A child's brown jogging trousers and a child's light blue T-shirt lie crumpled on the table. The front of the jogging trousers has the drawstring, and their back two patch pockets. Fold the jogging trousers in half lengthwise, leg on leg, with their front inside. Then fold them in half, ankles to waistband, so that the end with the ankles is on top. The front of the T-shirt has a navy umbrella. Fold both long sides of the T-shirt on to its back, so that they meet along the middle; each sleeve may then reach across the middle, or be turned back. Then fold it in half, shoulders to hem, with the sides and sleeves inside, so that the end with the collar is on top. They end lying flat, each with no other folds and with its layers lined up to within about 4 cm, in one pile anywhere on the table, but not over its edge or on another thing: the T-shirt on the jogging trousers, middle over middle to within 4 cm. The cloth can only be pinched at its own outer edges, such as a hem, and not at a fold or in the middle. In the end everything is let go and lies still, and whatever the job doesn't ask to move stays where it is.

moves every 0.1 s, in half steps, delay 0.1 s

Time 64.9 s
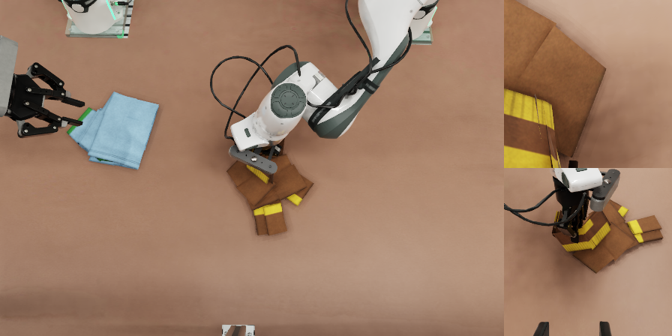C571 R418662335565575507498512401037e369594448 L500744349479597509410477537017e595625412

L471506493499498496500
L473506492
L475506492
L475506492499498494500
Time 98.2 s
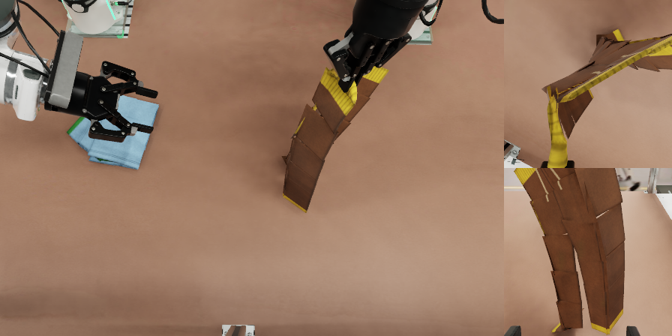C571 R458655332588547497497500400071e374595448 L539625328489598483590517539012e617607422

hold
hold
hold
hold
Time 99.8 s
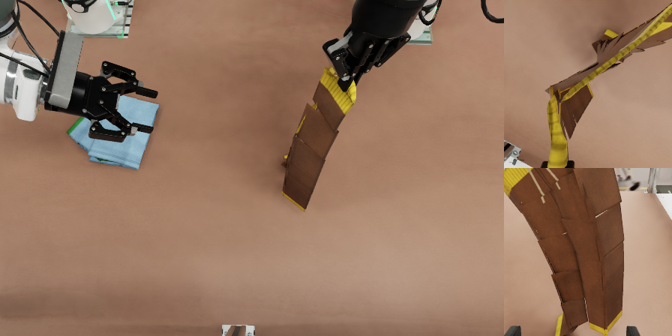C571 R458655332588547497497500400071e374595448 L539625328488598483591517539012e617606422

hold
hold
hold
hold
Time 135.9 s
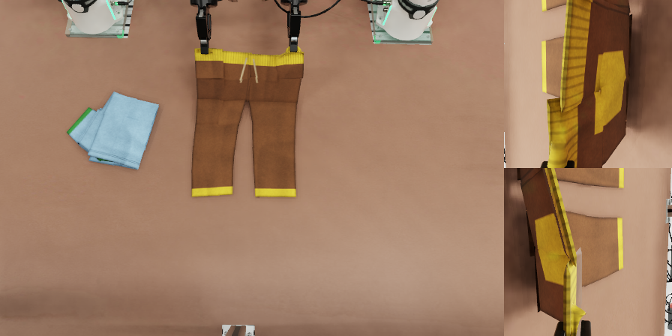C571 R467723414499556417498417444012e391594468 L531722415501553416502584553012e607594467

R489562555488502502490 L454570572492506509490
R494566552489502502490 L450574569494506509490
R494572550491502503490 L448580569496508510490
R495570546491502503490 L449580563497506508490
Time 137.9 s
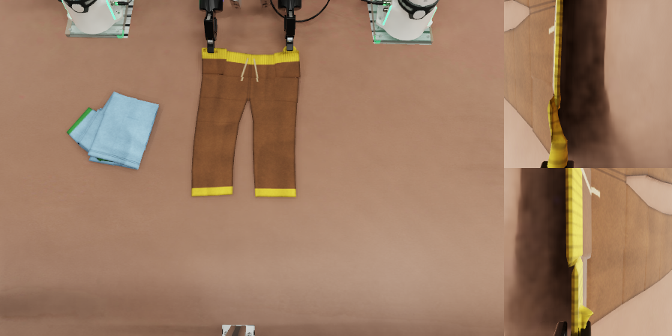C571 R468751435497553415497415447012e420611462 L532749436502550413504586550012e577611459

R487492492493498503490 L458508511500508512490
R489494494 L466508513501506508490
R490496496 L476508510501502506490
R490498496 L487506508
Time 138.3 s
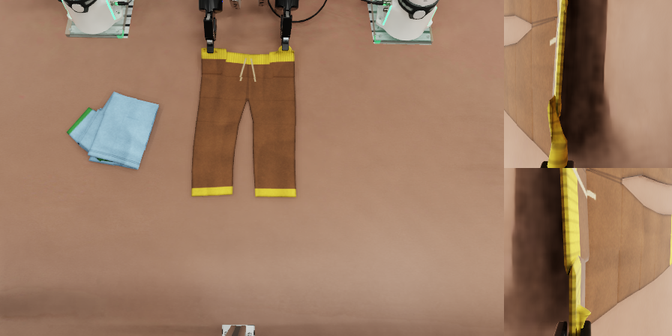C571 R467751434497551414498414449012e420611462 L527750437498550413501587550012e576612459

R492498499 L495502503
R494498499
L502496498
L502494498
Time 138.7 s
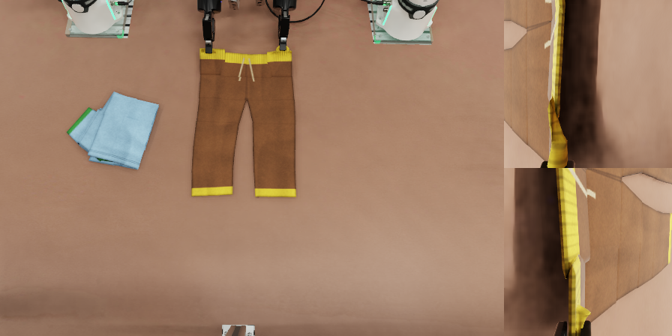C571 R466751434497550414499414450012e420611462 L526751437497550414500586550012e574613459

R500496498 L502494498
R500496498 L502496498
R500496498 L502496498
L502496498
L502496498
L502496498
L502496498
R500496500500500498526 L502496498500500500527
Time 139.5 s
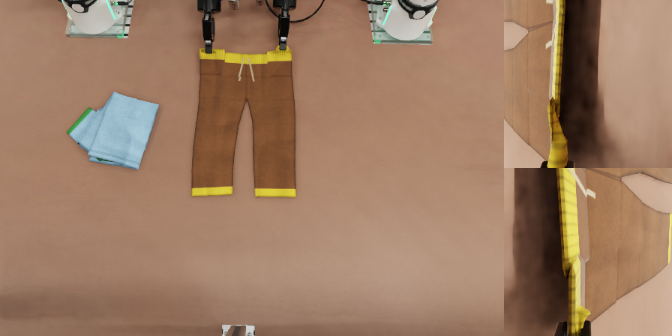C571 R466751434497550414499414450012e420611462 L526751437497550413500587550012e574613459

R500496500500500498526 L502496498500500500527
R500498500500500498526 L502496498500500500527
R500498500500500500515 L502496498500500500518
L503496496
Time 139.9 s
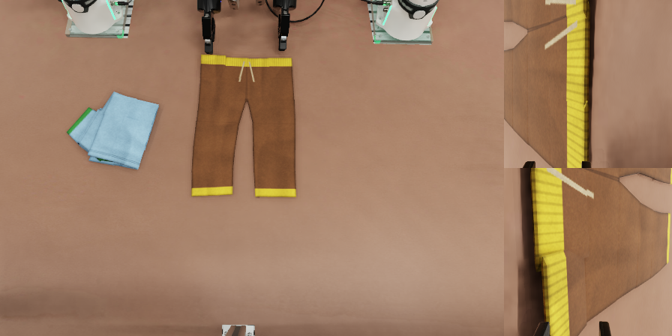C571 R466750434497550413498413450037e420611463 L526751437497550413500587550036e574613459

L503498496
L504498499
hold
hold
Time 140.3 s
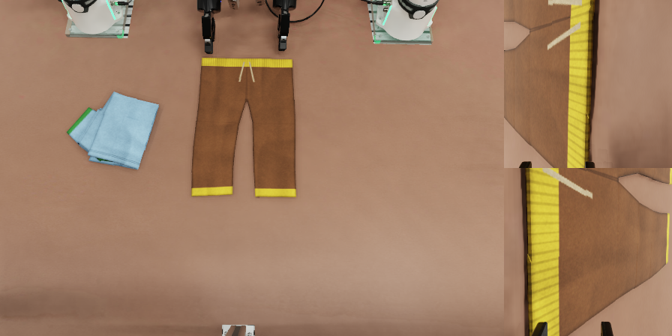C571 R466750434497550413498413450039e420610463 L526750437497550413500587550039e575613458

hold
hold
hold
R499482516 L498482514
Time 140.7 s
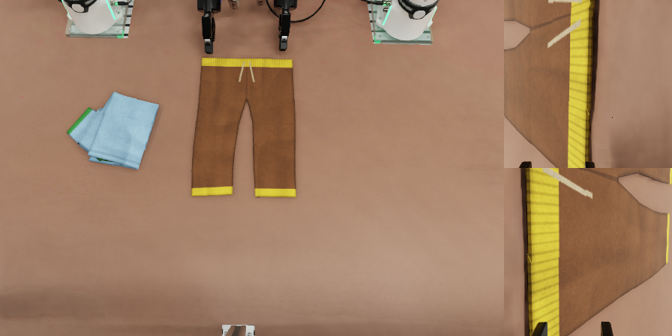C571 R466750434497550413498413450039e419610463 L526750437497550413500587550039e575612459

R497460530 L498464528
R493454519514500500500 L494458509509492508500
R487452504528502501500 L498456486516482513500
R481454477542502501500 L498460447523474518500
R477452456549502500500 L499464421529468523500
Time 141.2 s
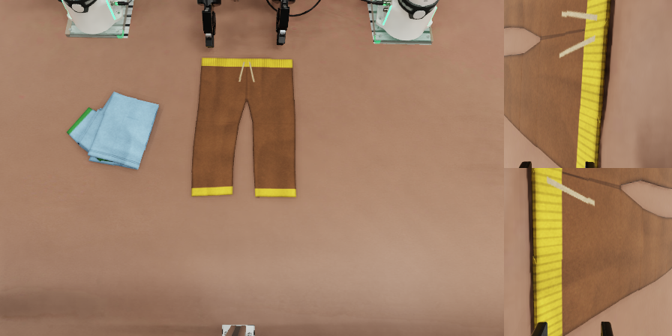C571 R467747437499557418498418443039e413606464 L524745438496552415495585553039e580608459

R472452445549502500500 L499466409529468523500
R471452443547502497500 L499470407529468523500
R476462458535500500500 L501476431522476516500
R480466460535500498500 L498478437522476516500
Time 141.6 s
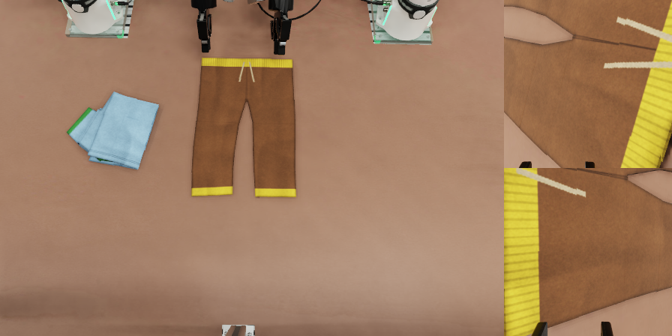C571 R465742429499575434497434425039e396596464 L522740424500563422476576561039e590602456

R484470461539500498500 L494478438523476518500
R489476468533500499500 L492484450522480516500
R491470454535500498500 L490480438524478516500
R490470452537500498500 L489476431525476518500
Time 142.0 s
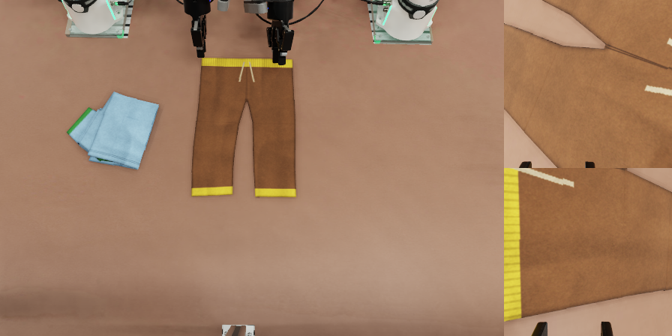C571 R462738423500586449497449414039e386593467 L522737414501570428462567564039e597599455

R492474460531500499500 L487480441522480516500
R492470452533500497500 L481476432521478518500
R492472452537500498500 L475474427523476520500
R494476461531500497500 L473478441521480518500
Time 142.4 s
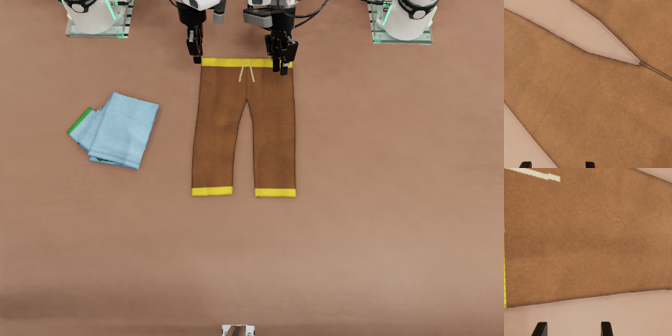C571 R461735417501594466497466406039e381592467 L522735404502577436450556566039e601597454

R492472448531500495500 L462480433523478520500
R493470440535500494500 L455482430527476523500
R494464426528498490500 L446488434525474520500
R492460414516498488500 L441494440523474518500
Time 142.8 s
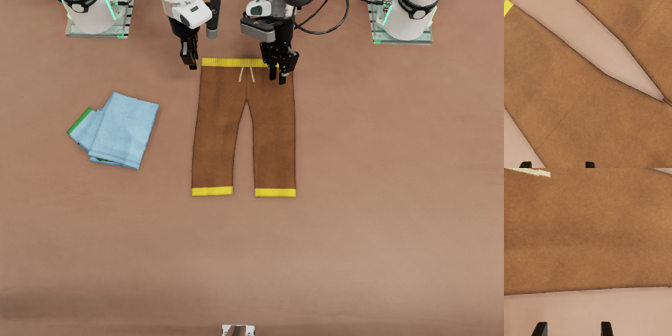C571 R458731410504598482496482402039e379591467 L519731395500583444437544564039e604597452

R488460411508498487500 L435504449524474514500
R493472440505498493500 L444516469521482509500
R494472438504498490500 L435526473521482505500
R494470434504498486500 L431530475521480505500
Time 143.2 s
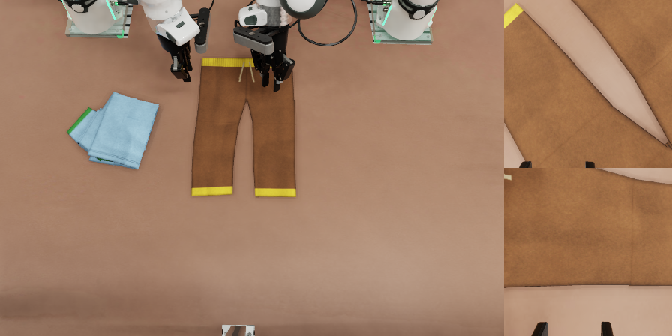C571 R456726397510598486496486401039e376591466 L514728389499587450427534559039e603598449

R491468419503498484500 L422532471523476506500
R492474434502498488500 L435528473520480503500
R491474430502500488500 L431532477520480501500
R495472428504500486500 L424536480522478502500
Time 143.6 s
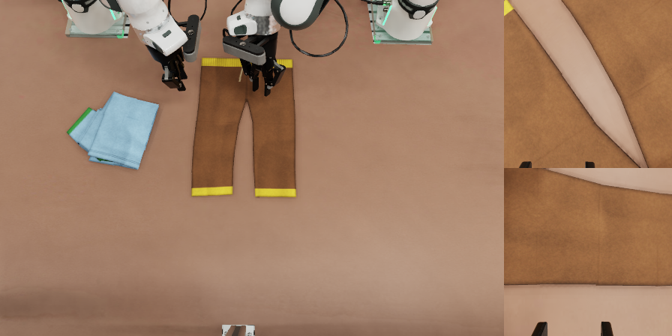C571 R453722388516598485496486401039e375591465 L508729386500590456420527554039e599601443

R493468416503498484500 L416536482524474502500
R497474431504498488500 L427534488520480501500
R496476426502498486500 L423538488522480502500
R496478424504498486500 L421540489522478502500
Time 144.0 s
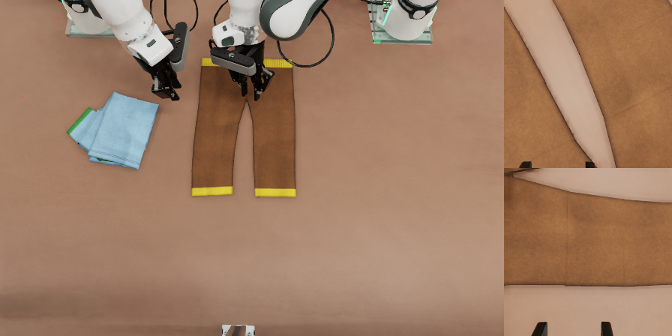C571 R451717378523596485495486401039e374591464 L500731383502593463414521547039e594606438

R494476412505498485500 L413540488524474504500
R497484429504498488500 L429536490520480501500
R496482426506498489500 L424540492522478502500
R496480426508496487500 L422542491522476502500
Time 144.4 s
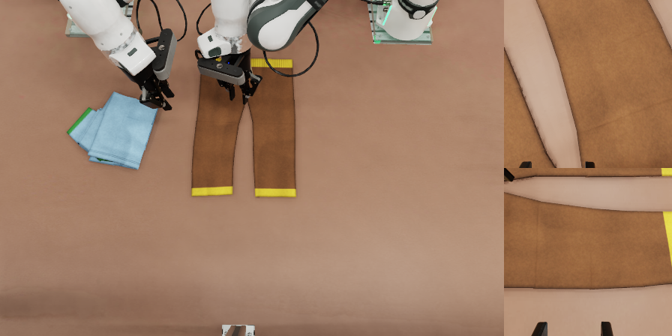C571 R448712368531594483493484401039e373591463 L492732381503595470410515540039e589611432

R493474418508496485500 L414542490524472504500
R497484431508496489500 L430538493520478503500
R492476436514494490500 L428542492520476503500
R489468442522492489500 L426544494522474504500
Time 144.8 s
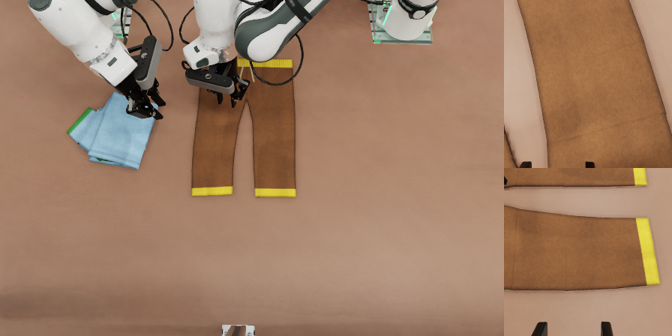C571 R444707359537592484493485401039e372591461 L483734379503597477406510533039e584618428

R484454437527492486500 L416544493524470504500
R491464442522494487500 L432542495520476501500
R489460445522494487500 L432546493522476502500
R487456453524492488500 L434550495522472502500
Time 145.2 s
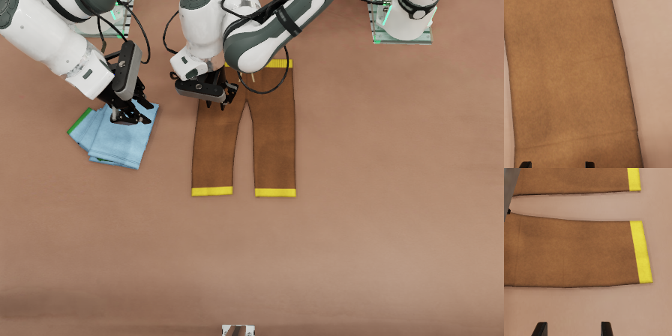C571 R439699353542590493494495400039e371592459 L475735378502599484403506524039e579625425

R483446453529490486500 L430552495524470504500
R491460458522492489500 L442548497520476503500
R487454453522492487500 L445554499518480501500
R485452455524490488500 L449558500518480501500
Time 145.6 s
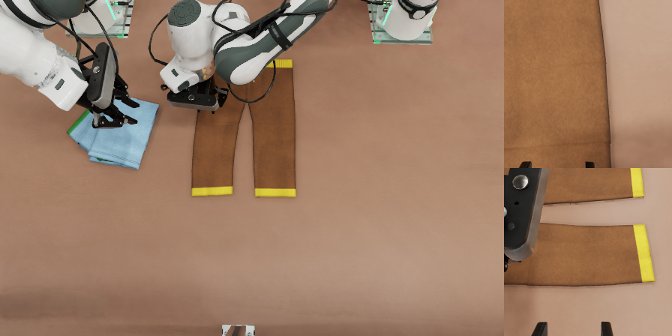C571 R433690349546589503496505400039e371592456 L468738376500600491401502514039e575633422

R481442452527490486500 L447560502518480501500
R487458453520492487500 L455554503514484500500
R486454451520490487500 L463562504512488500500
R485452453525490486500 L469570505509492497500
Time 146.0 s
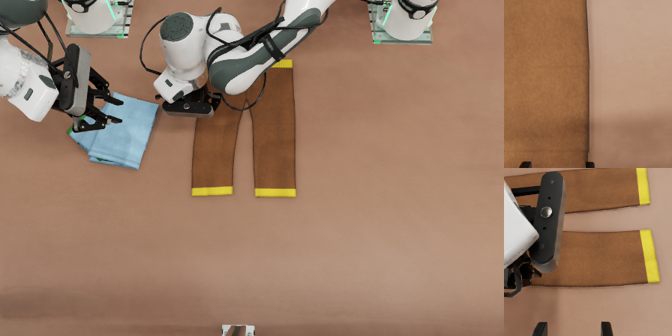C571 R428681346550585512498515401039e372593452 L463741375499600496400499508039e571641421

R483446453527488486500 L475576506509492497500
R488458451520490487500 L479568507507494497500
R490464452518490489500 L485566508507494497500
R497472459516490490500 L489562506505494497500
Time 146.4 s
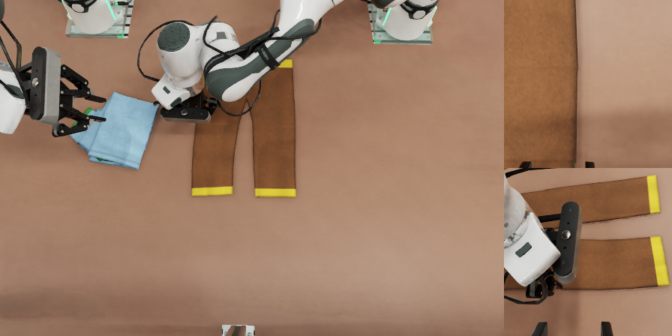C571 R423673343554581521502524403039e373596445 L460747375499600498400499506039e569647421

R500474464516490490500 L491558507505496497500
R501478466514492490500 L491554507505496497500
R501482468513492492500 L491552507504496499500
R502488472511492492500 L491550507
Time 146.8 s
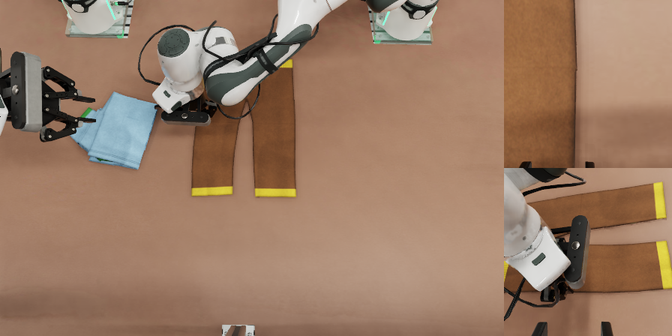C571 R420667340556578527504530405039e374598439 L460750375499600498400499506039e568650421

R504490474511494494500 L491548507
R506492475509494493500 L491546505
R506492477509494493500 L491546505
R508492477511494494500 L491546505
